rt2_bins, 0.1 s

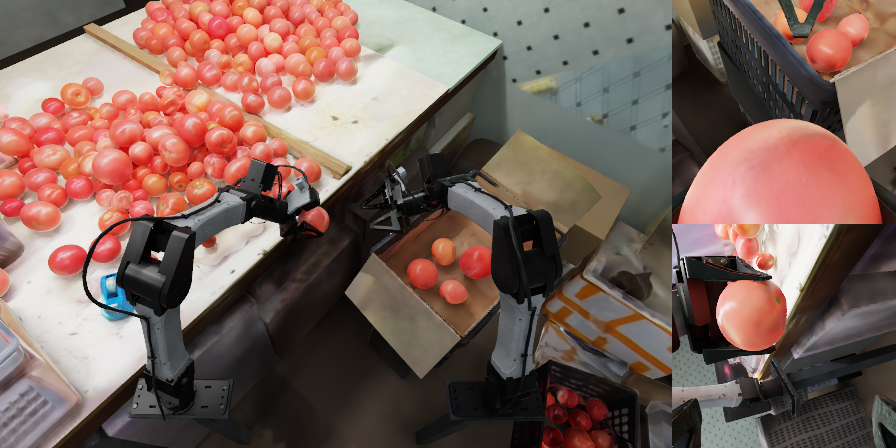R 393 -73 148, -8 93 -35, -1 -36 -93, 85. L 388 62 124, 11 -82 -56, -99 -16 4, 70. Camera -165 27 923, 57 -2 -82, 0 -100 2

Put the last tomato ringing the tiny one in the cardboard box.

0 129 131 128 128 128 128 34 128 126 128 128 128 128 77
